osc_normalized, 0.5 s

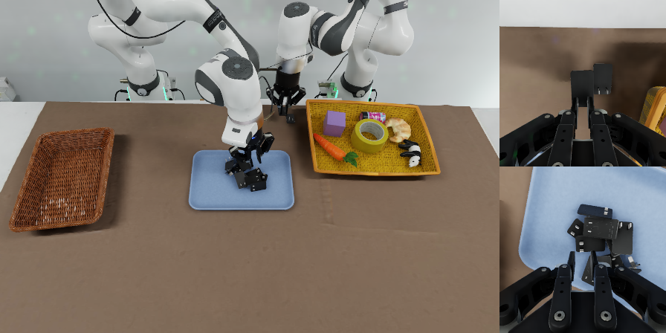R 437 0 69, 1 16 -99, 35 -93 -15, 23. L 213 106 62, 10 0 -99, 0 100 0, 15. Camera 1033 -45 868, -58 3 -81, 2 100 2

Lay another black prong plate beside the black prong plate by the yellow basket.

[-0.002, 0.017, -0.121, 0.000, 0.000, 0.000, 0.46, -0.002, 0.002, -0.106, -0.002, 0.006, -0.003, 0.99]
